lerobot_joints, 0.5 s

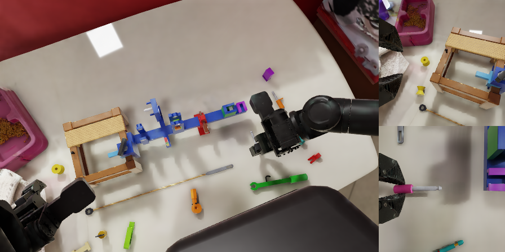R joints -34 -61 77 -110 -120 31 -58, 228 -234 45, -2 0 -100, 2 -100 0, 15. L joints -136 85 -153 -156 65 81 20, 282 347 251, 41 16 -90, -86 -25 -44, 38. Camera 168 29 942, 23 -8 -97, -33 -94 0
{"right_j1.pos": -34.4, "right_j2.pos": -60.7, "right_j3.pos": 77.3, "right_j4.pos": -110.3, "right_j5.pos": -120.3, "right_j6.pos": 30.6, "right_j7.pos": -58.4, "right_grip.pos": 16, "left_j1.pos": -135.9, "left_j2.pos": 85.3, "left_j3.pos": -152.8, "left_j4.pos": -156.5, "left_j5.pos": 64.8, "left_j6.pos": 80.9, "left_j7.pos": 20.1, "left_grip.pos": 40}

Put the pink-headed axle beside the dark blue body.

{"right_j1.pos": -33.4, "right_j2.pos": -57.8, "right_j3.pos": 78.5, "right_j4.pos": -105.6, "right_j5.pos": -117.6, "right_j6.pos": 30.2, "right_j7.pos": -55.9, "right_grip.pos": 0, "left_j1.pos": -126.3, "left_j2.pos": 75.5, "left_j3.pos": -154.3, "left_j4.pos": -141.3, "left_j5.pos": 102.2, "left_j6.pos": 54.6, "left_j7.pos": 57.8, "left_grip.pos": 41}
